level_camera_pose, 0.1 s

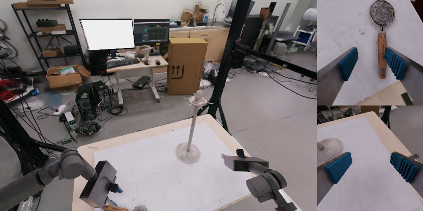R 381 675 457, 0 68 73, 100 3 -3, 74. L -175 716 279, 39 92 -6, -17 0 -99, 49. Base. Camera 773, 1 61 80, 100 -1 0
R595669364500568573600503497074 L456679320539592494483500401049 B500500500

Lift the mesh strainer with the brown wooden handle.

L456676315540591494483500401048
